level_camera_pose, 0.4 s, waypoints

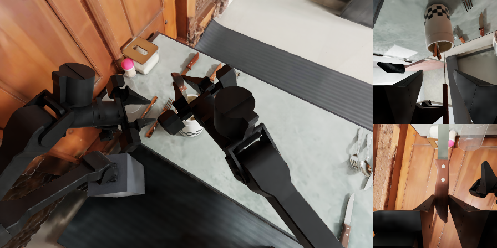R -12 370 255, -53 21 82, -79 23 -57, 17. L -98 452 219, 77 56 31, -32 -8 94, 50. Camera 710, 0 93 37, 100 0 0
R497592314447521582421523443017 L476613305577556531468492594050

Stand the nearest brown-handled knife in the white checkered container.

R501618317447520582421524443000 L476613305576557531468492594051
